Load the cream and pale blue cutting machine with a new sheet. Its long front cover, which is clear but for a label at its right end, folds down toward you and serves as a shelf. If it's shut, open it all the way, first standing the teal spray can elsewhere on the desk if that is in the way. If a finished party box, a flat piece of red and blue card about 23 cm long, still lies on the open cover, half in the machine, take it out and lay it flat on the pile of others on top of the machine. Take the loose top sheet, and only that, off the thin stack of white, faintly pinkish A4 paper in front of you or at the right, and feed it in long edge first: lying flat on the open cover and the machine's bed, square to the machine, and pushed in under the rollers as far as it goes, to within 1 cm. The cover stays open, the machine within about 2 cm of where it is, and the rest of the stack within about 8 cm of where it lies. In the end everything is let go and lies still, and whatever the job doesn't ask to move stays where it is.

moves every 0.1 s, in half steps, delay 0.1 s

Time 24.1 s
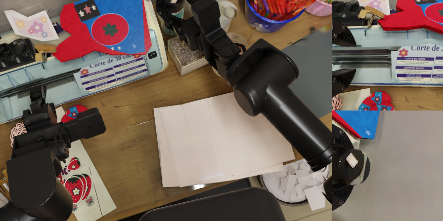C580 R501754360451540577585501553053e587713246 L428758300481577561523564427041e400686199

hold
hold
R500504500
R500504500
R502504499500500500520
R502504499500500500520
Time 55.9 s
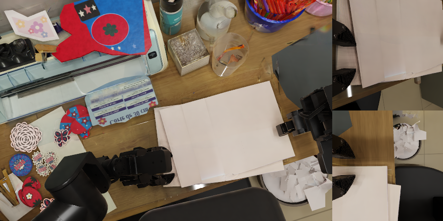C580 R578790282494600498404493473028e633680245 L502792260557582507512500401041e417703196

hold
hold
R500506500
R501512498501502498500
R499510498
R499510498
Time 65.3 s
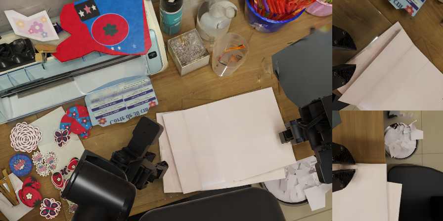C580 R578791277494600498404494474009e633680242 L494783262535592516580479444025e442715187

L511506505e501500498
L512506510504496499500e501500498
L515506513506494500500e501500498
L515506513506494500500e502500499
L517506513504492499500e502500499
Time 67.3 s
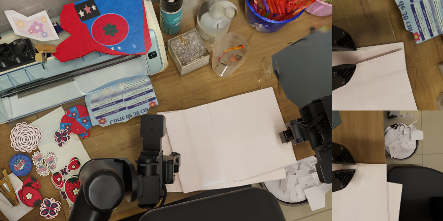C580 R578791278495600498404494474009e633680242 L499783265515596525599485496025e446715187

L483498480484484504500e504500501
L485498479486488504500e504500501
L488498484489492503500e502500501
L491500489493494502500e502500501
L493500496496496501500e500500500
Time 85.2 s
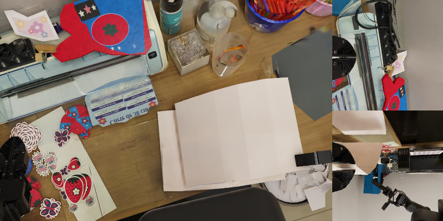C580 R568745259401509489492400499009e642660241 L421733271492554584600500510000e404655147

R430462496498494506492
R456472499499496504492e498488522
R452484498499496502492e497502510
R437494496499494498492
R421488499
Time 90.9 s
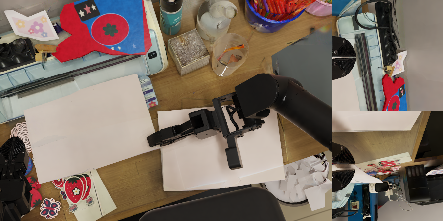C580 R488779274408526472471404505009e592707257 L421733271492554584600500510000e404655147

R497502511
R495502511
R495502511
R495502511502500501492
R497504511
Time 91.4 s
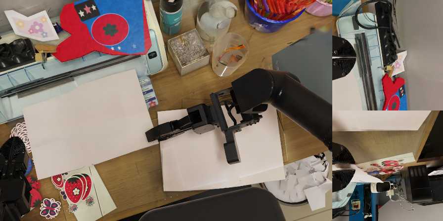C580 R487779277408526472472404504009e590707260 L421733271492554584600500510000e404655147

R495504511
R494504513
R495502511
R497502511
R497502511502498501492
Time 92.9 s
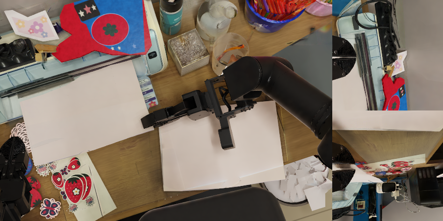C580 R484780285408526472472404501009e582705266 L421733271492554584600500510000e404655147

R495502511
R497502511
R498502508
R498502508
R497502510
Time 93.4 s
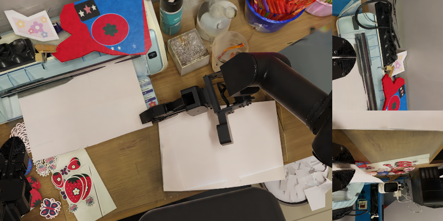C580 R483780288408526472472404501009e579705268 L421733271492554584600500510000e404655147

R494500513
R500500500
R500500500
hold
hold
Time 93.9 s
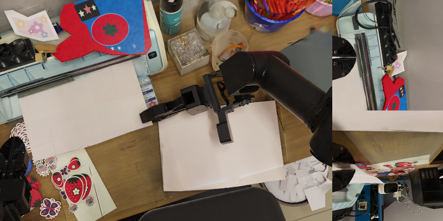C580 R483781288408527472472404501009e578704269 L421733271492554584600500510000e404655147

hold
hold
hold
hold
hold
R499500502498500499540 L500500500502500501540
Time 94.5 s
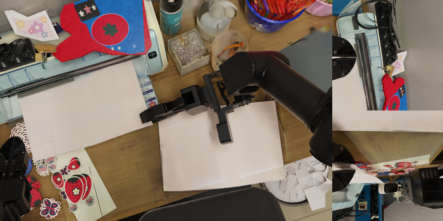C580 R483781288408527472472404501009e578704269 L421733271492554584600500510000e404655147

R499500502498500499540 L500500500502500501540
R500498500500498500540 L500500500500500500540
R501500498500498500521 L500498500500500500528
R501500498500498500509 L500498500500500500517
L502500501500500500509
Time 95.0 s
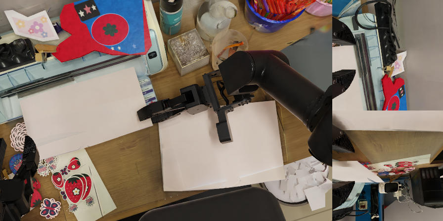C580 R483781289408526472472404501052e578704269 L421733271491554584599500510048e404655146

hold
hold
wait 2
R516502503
R533502508
R548504512
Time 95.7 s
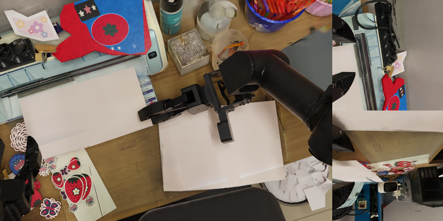C580 R485781289408526471473404501054e578704270 L421733271491554584599500510054e404655147

R554502514
R562494510
R569486506
R556486502
R549472498
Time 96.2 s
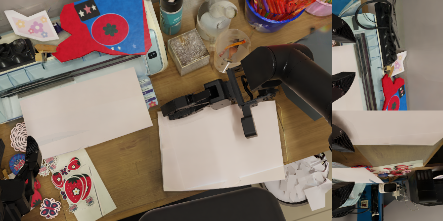C580 R499779291408527471472404501054e588702270 L421733271491554584599500510054e404655147

R550456494
R558456494
R537472494
R527476493
R527474493
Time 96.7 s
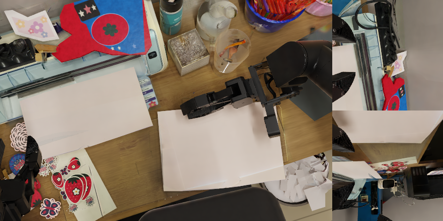C580 R510771290408526471472404501054e601698267 L421733271491554584599500510054e404655147

R530476497
R524482497
R518484497
R515488498
R513490498
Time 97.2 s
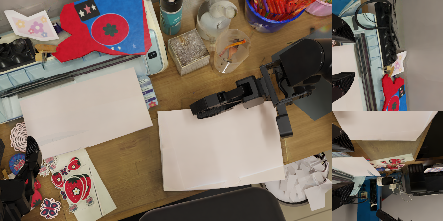C580 R515766290408526471472404501054e607695265 L421733271491554584599500510054e404655147

R511490497
R511490497
R511490499
R509492498
R504496499
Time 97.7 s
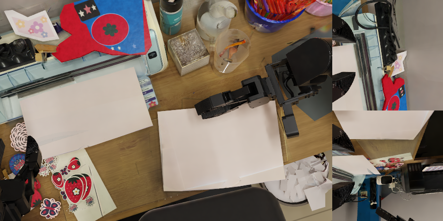C580 R518764289408526471472404501054e610694264 L421733271491554584599500510054e404655147

hold
hold
hold
hold
hold
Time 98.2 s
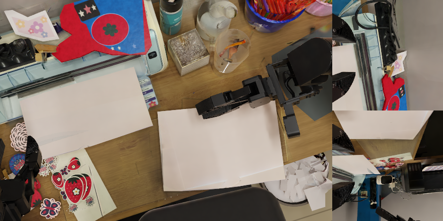C580 R518763289408526471472404501054e611694264 L421733271491554584599500510054e404655147

hold
hold
hold
hold
hold
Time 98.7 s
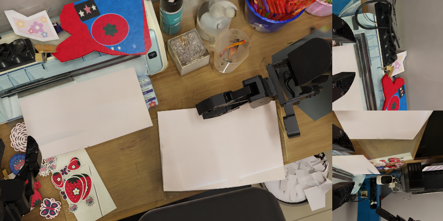C580 R518763289408526471472404501054e611694264 L421733271491554584599500510054e404655147

hold
hold
hold
hold
hold
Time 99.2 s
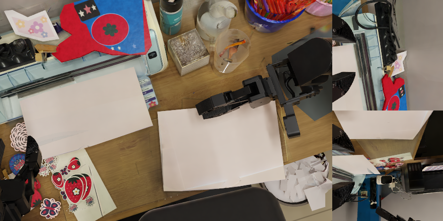C580 R518763289408526471472404501054e611694264 L421733271491554584599500510054e404655147

done
